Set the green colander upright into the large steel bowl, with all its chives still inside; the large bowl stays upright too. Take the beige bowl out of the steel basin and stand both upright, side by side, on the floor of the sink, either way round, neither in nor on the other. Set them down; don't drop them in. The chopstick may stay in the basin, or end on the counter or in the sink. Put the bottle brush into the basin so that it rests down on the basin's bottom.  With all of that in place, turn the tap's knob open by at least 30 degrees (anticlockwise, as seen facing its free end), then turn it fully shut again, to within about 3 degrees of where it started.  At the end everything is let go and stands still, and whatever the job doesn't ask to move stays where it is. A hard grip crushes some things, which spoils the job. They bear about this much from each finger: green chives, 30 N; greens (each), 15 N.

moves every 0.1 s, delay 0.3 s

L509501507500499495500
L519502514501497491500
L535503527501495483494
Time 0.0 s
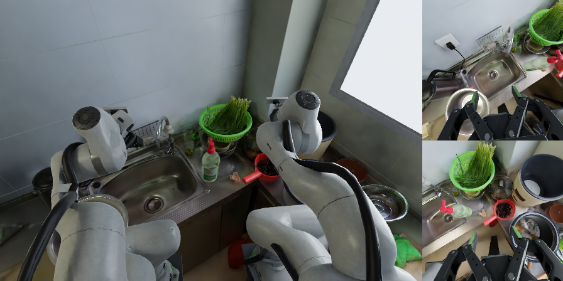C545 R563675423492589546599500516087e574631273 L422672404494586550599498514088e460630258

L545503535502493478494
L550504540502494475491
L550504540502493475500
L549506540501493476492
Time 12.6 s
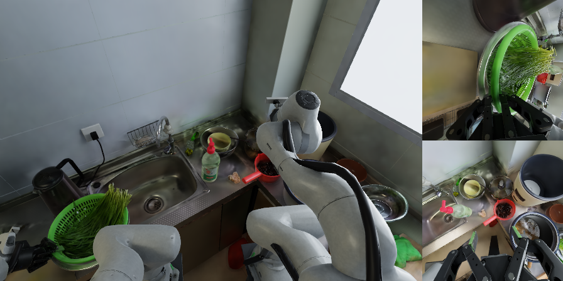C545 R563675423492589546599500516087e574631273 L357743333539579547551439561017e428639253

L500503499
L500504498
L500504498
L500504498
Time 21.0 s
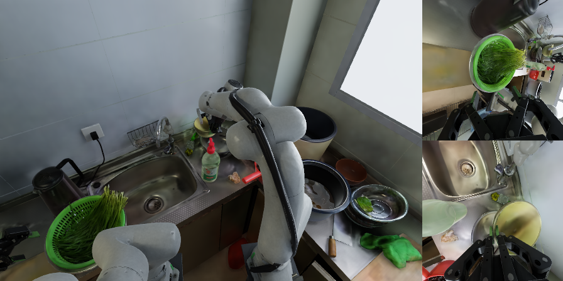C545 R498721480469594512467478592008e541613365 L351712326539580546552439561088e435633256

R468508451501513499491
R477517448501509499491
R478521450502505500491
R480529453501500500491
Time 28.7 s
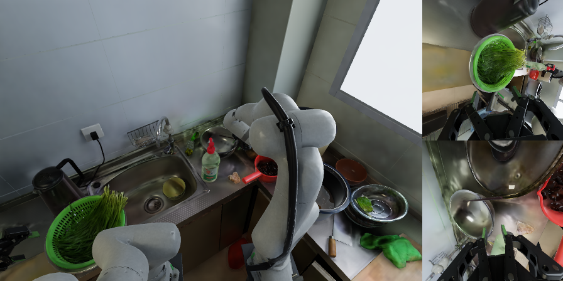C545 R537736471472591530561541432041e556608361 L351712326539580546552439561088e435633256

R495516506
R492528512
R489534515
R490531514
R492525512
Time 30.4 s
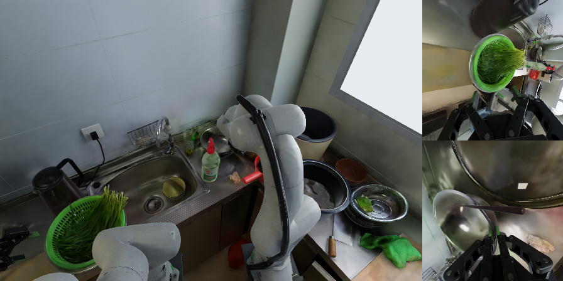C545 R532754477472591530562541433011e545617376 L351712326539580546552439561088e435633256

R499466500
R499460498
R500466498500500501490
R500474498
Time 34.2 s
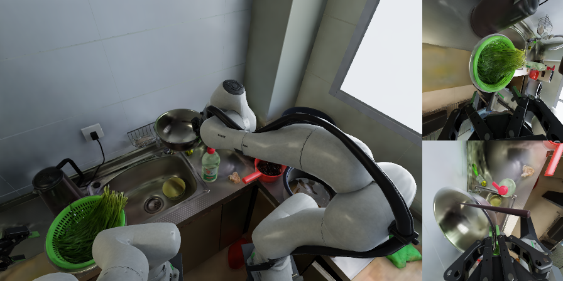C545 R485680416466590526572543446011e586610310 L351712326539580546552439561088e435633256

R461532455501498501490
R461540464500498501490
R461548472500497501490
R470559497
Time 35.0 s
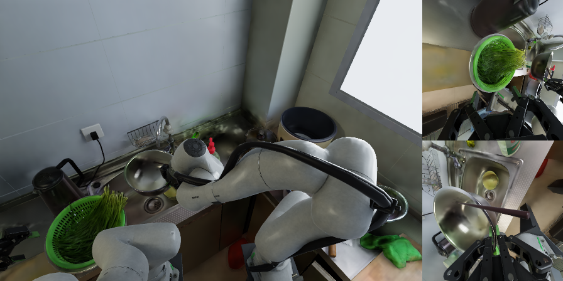C545 R458716391463590524575544451011e568605324 L351712326539580546552439561088e435633256

R488558538500497501490
R481559535500493501490
R475558532501490501490
R466555527500486501490
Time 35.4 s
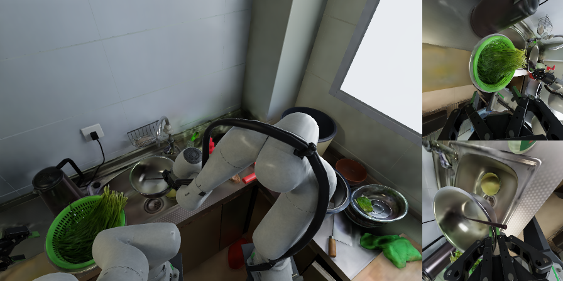C545 R455742406463590522577543453011e545608349 L351712326539580546552439561088e435633255

R462554524500483501490
R456552521499480501490
R454552521500479501490
R458550515499482501490
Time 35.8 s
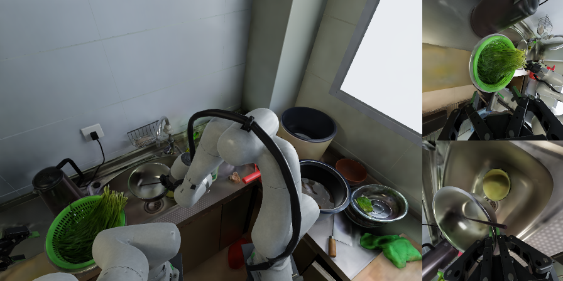C545 R443766416459590515585543470011e529625375 L351712326539580546552439561088e435633255

R465548512499486501490
R479544504500492500490
R488540501
R495529497
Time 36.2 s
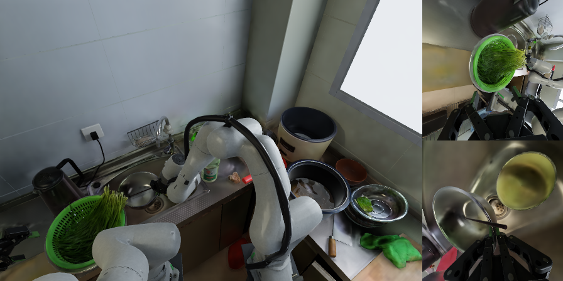C545 R428787423457590503590544494011e523647393 L351712326539580546552439561088e435633255

R495519499
R498512503
R499512501
R498509499
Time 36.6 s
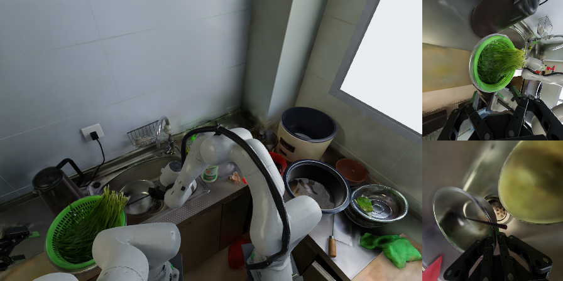C545 R425799422457590502590543496011e518659396 L351712326539580546552439561088e435633255

R498504500
R498500500500500501519
R499499499499500501519
R499500499499500501519
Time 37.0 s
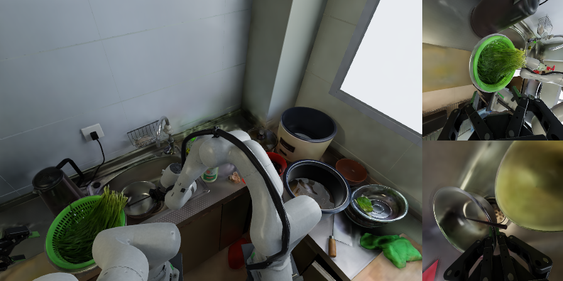C545 R425803423457590503590543496011e518662397 L351712326539580546552439561088e435633255

R501502499499500500510
R501502499
hold
hold
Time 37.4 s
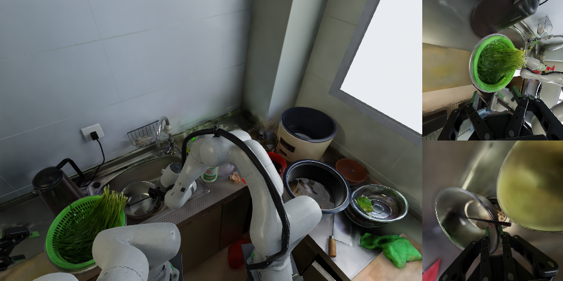C545 R424803423456590502590544496028e518662397 L351712326539580546552439561088e435633255

hold
R504490500
R508480499
R518464497502497498500
R523457495504495497500
R530451493509488493500
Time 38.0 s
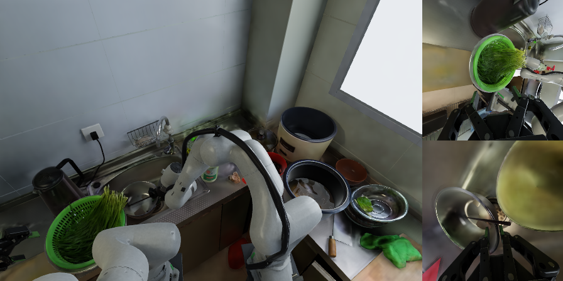C545 R425799423456590502589544496029e520658396 L351712326539580546552439561088e435633255

R535450491514481490500
R537448490516480489500
R536448489516480490500
R537450495515480490505
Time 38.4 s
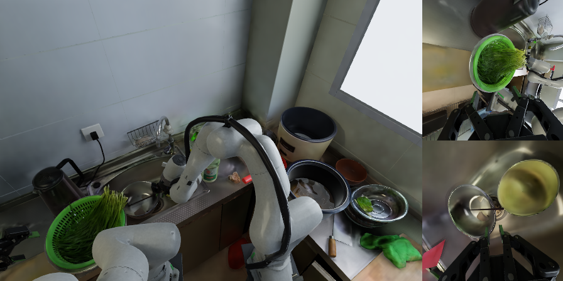C545 R436780422463593507592536518029e526639388 L351712326539580546552439561088e435633255

R537449502514481490505
R535449513511484490507
R533451518509486491500
R529455529505489493500
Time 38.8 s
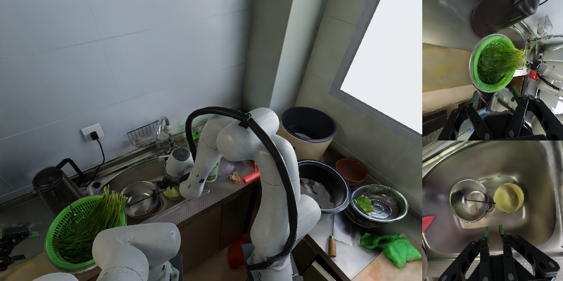C545 R450758420472594519584515552034e535619371 L351712326539580546552439561088e435633255

R526459533502492494500
R523463540500491494500
R521465544500489494500
R520475548502483495506
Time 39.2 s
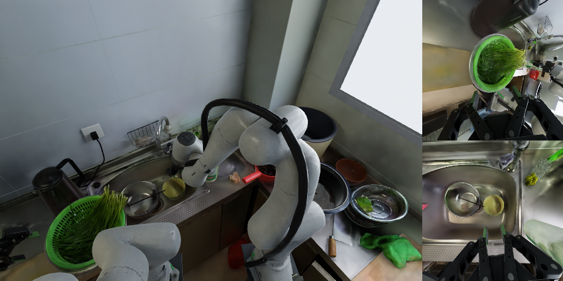C545 R463739432479595524575500566036e547610361 L351712326539580546552439561088e435633255

R520483552504477495506
R516498551505473496505
R512506549505470497500
R509510546506469498500
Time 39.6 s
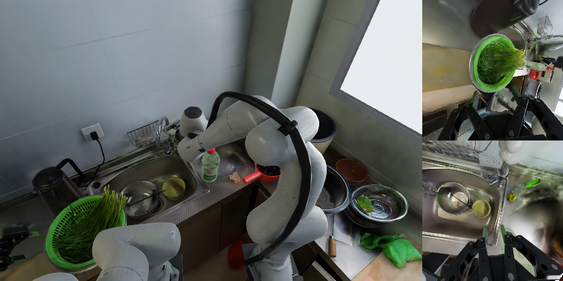C545 R470727450481595523560492580040e551609361 L351712326539580546552439561088e435633255

R509510545506469498500
R509510544506469498500
R509511544506469498500e513523536
R509512542506469500500e517527536
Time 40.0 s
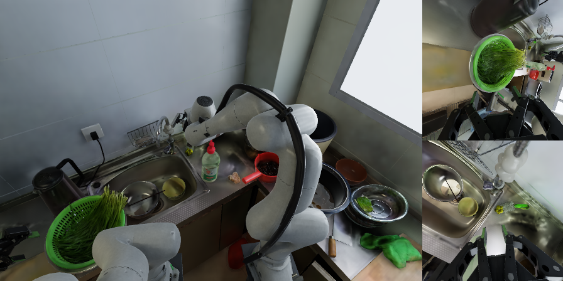C545 R477730473475594522512480597043e556616376 L351712326539580546552439561088e435633255

R506513539505470502500
R506515536505469505500
R507516535504469506500
R504517530503469508505
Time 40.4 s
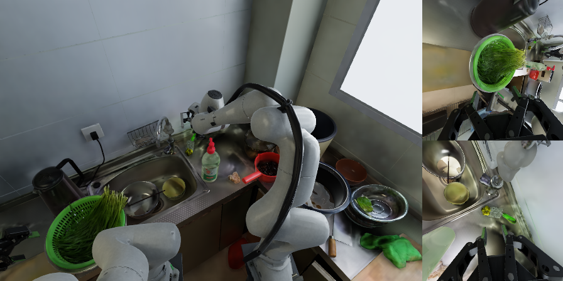C545 R480735488468593519473472592043e562625389 L351712326539580546552439561088e435633255

R502517529503469509505
R502518527502470510500
R503518527502471510500
R501512521501478508500
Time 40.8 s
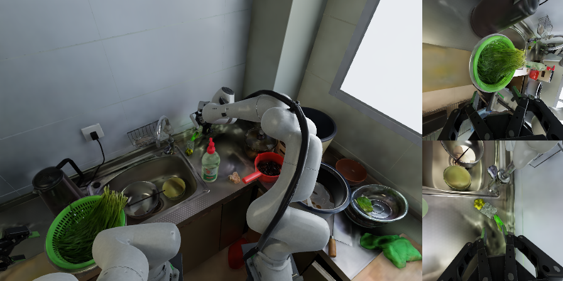C545 R483742502453588507438462568046e572643404 L351712326539580546552439561088e435633255

R499508515501485505500
R496501506501492502500
R497499502
hold
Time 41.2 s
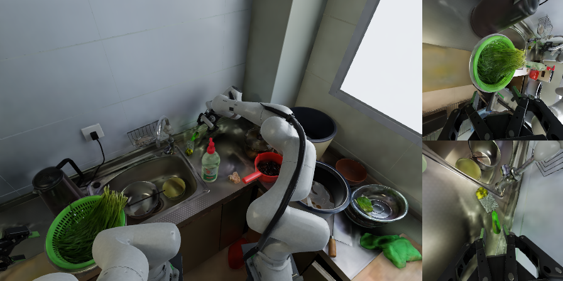C545 R485750512442581489423450539048e574665413 L351712326539580546552439561088e435633255

R499500498
R499500498
R499500498
R499499498
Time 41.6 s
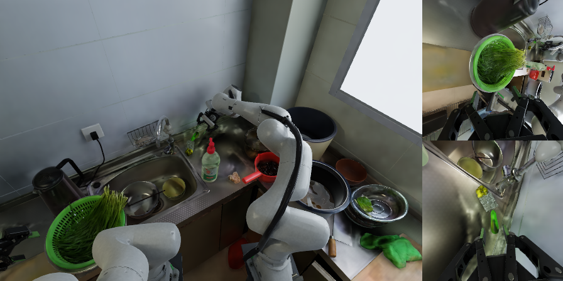C545 R485749513442581488422450537048e572669414 L351712326539580546552439561088e435633255

hold
hold
hold
hold
hold
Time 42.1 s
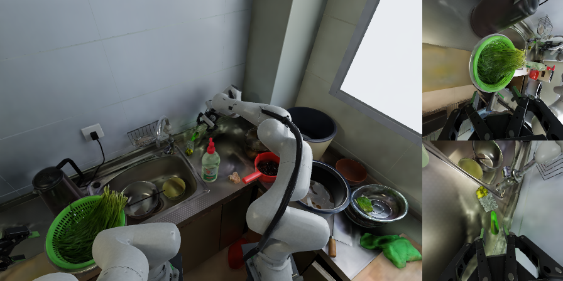C545 R485749513442581488422450537048e571669414 L351712326539580546552439561088e435633255

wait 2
R494507499
R488514498500501499500
R480524497500502499500
R476529497500503500500
R480527498
R484523499
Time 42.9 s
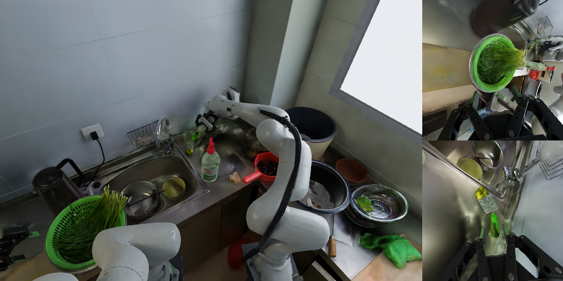C545 R480754511443581488422450538048e570670415 L351712326539580546552439561088e435633255

R490515501
R491512501
R496507501
R499502501
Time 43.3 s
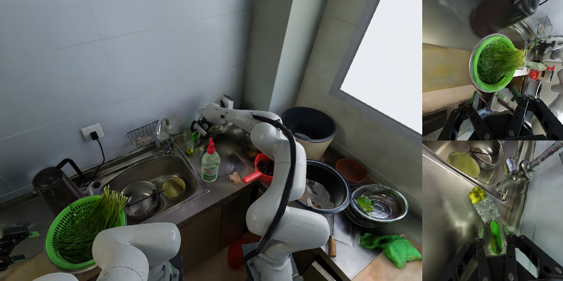C545 R474763510442581489423450540048e566675415 L351712326539580546552439561088e435633255

R500500502500500499460
R499500501500500499460
R499501500500500500460
R500501500500500500463
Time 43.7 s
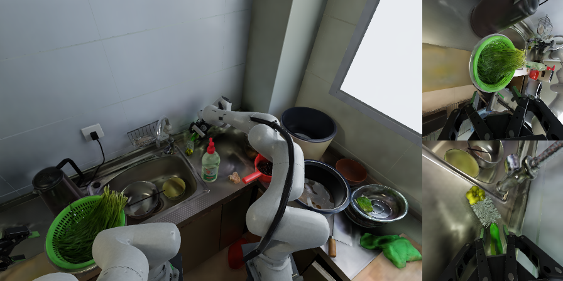C545 R472765510442581489423450540046e564677416 L351712326539580546552439561088e435633255

R501501501500500500470
R500502500500500500470
R502493500500500500470
R505485501
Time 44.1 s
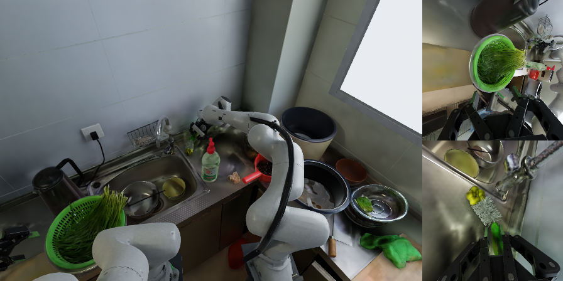C545 R472765510442581489423450540030e564676416 L351712326539580546552439561088e435633255

R508470501
R510461499
R508466498
R506476498
R502490499
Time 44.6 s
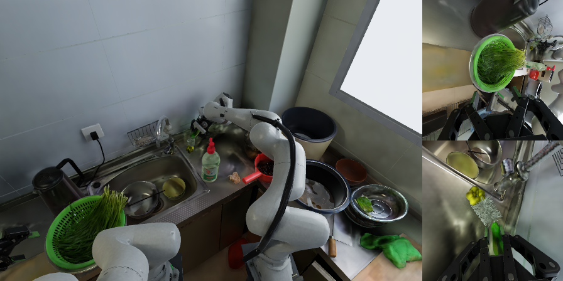C545 R474758511442581490423450539030e566673415 L351712326539580546552439561088e435633255

R500495499
R499498499
R499498499
R499498499
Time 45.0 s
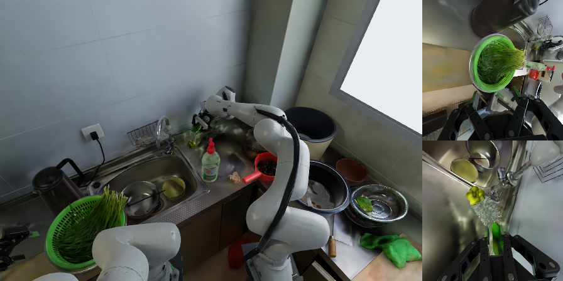C545 R477750511442581490423450539030e568668414 L351712326539580546552439561088e435633255

R499498499
hold
hold
hold
hold
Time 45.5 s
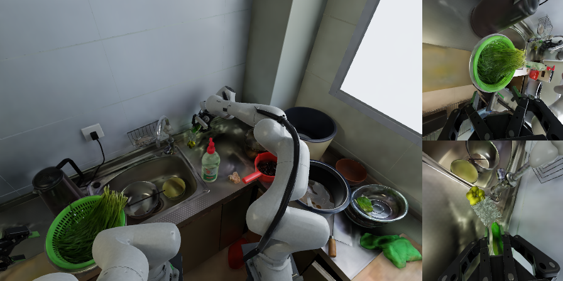C545 R476749511442581489423450540030e568668414 L351712326539580546552439561088e435633255

R501494491501503496490
R502488482502507492490
R504477465505513484490
R506472454506517480490
R503471446507518479490
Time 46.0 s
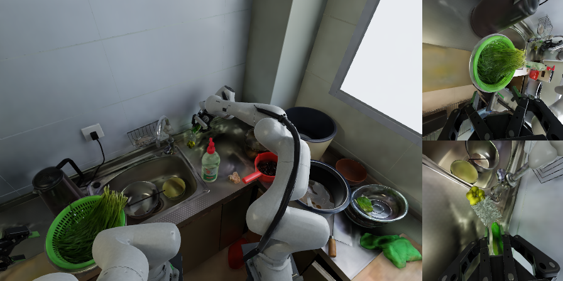C545 R476747508446584493422454543030e568659410 L351712326539580546552439561088e435633255

R501474445508517480490
R496484446510514483490
R492490444511511486490
R487499443512508491490
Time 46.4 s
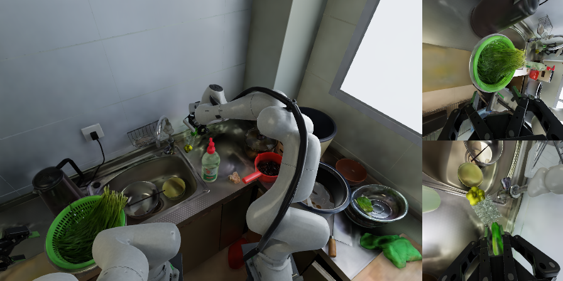C545 R478736490470595509424470557030e566633397 L351712326539580546552439561088e435633255

R486504445513506493490
R479512447511506497490
R475516451509507499490
R468523460506509503490
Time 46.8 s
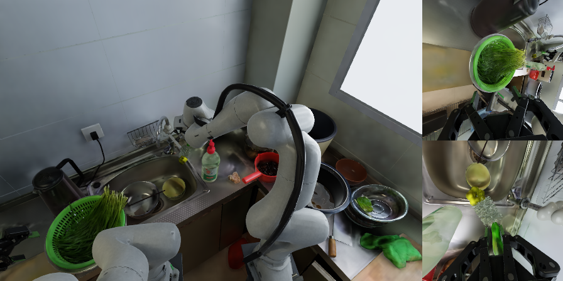C545 R474732466490596527428474564030e554616377 L351712326539580546552439561088e435633255

R465529465504512506490
R460536472500513510490
R458538478498513512490
R457538481498513513490
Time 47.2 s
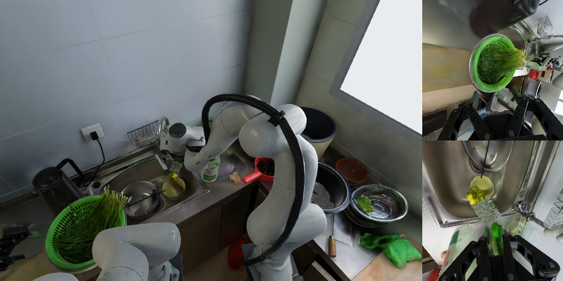C545 R461742443493592538439466572030e545615371 L351712326539580546552439561088e435633255

R457539479499513513490
R456538478498513512490
R456538479497514512490
R454537482491513507490e466535513
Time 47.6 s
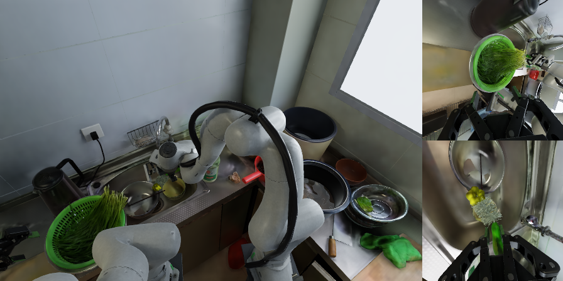C545 R445758433484592536463460584030e534624378 L351712326539580546552439561088e435633255

R452537483486512503490e471541517
R450534488479511497490
R451533490475509493490
R461524493478506494490
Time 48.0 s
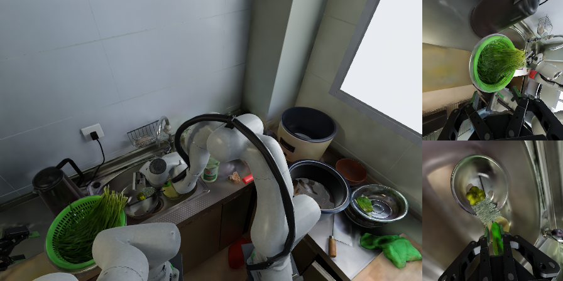C545 R427774424481594528486469594030e522639385 L351712326539580546552439561088e435633255

R470517495485504496490
R486507495494502498490
R494501498
hold
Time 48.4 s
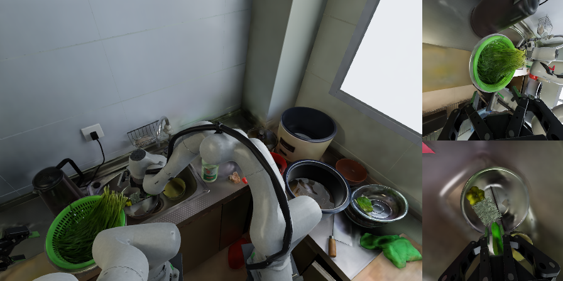C545 R412785420491600501496498600030e516656393 L351712326539580546552439561088e435633255

hold
hold
hold
hold
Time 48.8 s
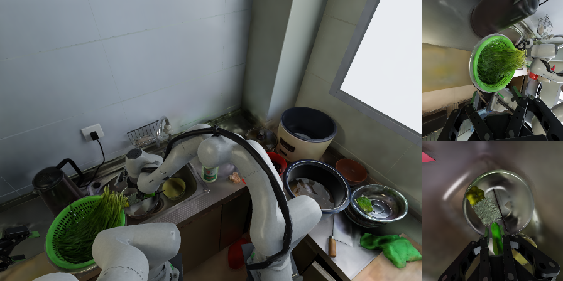C545 R411785420492600500496500600030e514660394 L351712326539580546552439561088e435633255

R502510501500500498490
R504520501500499496490
R505533503500499495490
R504537504501499494490
R503532504501499496490
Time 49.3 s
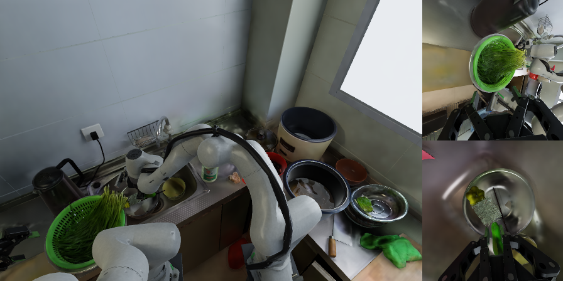C545 R412788420493600499496500600030e514661393 L351712326539580546552439561088e435633255

R500525502
R499520503500500500475
R500526505499500501475
R499528509498499503475
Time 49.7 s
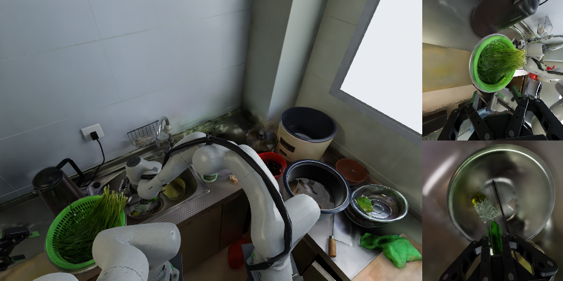C545 R413800421499600500494500600025e510670393 L351712326539580546552439561088e435633255

R500500500500500500490
R500500500500500500490
R499503497
R501503498
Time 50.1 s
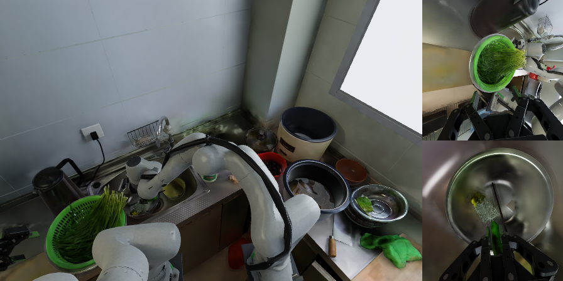C545 R413799421499600500494499600025e510671393 L351712326539580546552439561088e435633255

R501498499
hold
hold
hold
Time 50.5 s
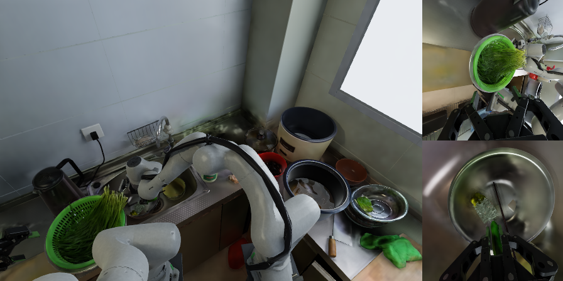C545 R412799420498600500493500600025e510670393 L351712326539580546552439561088e435633255

hold
R497501505499501503520
R494502510498501507520
R493505512497501509520
R494507510497501509514
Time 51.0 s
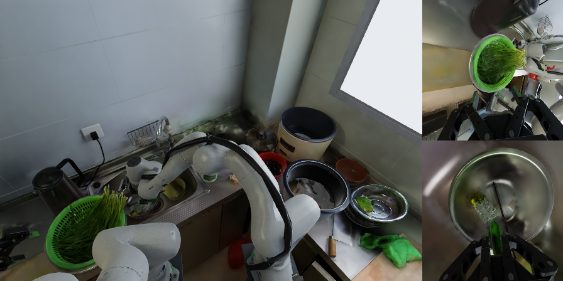C545 R412799421497600500494500600025e511671394 L351712326539580546552439561088e435633255

R494508507498500508506
R495509508498500508500
R496509508497501508500
R495509508497501509500
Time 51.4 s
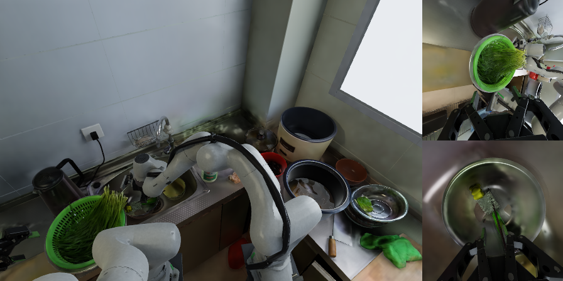C545 R410801425486599497495502600045e514674397 L351712326539580546552439561088e435633255

R497505504498500505500
R498502500
R498499499
hold
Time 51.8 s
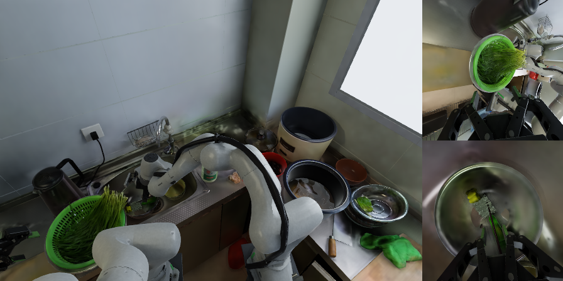C545 R409805428475597494496505600045e517678400 L351712326539580546552439561088e435633255

hold
hold
hold
hold
